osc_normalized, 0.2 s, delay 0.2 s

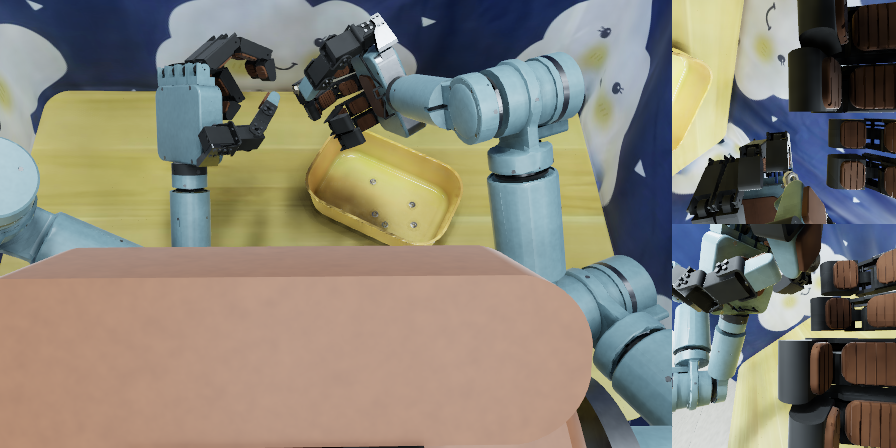R 473 23 278, -35 93 -11, -40 -5 92, 8, tips -68 -81 99, -71 -103 107, -44 -103 98, -14 -81 62, 5 -92 53. L 473 55 303, 39 -81 -43, 90 25 36, 19, tips -72 83 100, -69 108 105, -48 121 105, -12 82 61, 8 92 53. Camera 8 -14 846, 44 -2 -90, -1 -100 1

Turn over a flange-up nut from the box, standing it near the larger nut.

[0.010, 0.002, 0.014, 0.020, 0.010, -0.003, 0.91, 0.000, 0.000, 0.000, 0.000, 0.000, 0.000, 0.000, 0.000, 0.000, 0.000, 0.000, 0.000, 0.000, 0.000, 0.000, 0.005, -0.013, -0.006, 0.000, 0.000, 0.000, 0.74, 0.000, 0.000, 0.000, 0.000, 0.000, 0.000, 0.000, 0.000, 0.000, 0.000, 0.000, 0.000, 0.000, 0.000, 0.000]
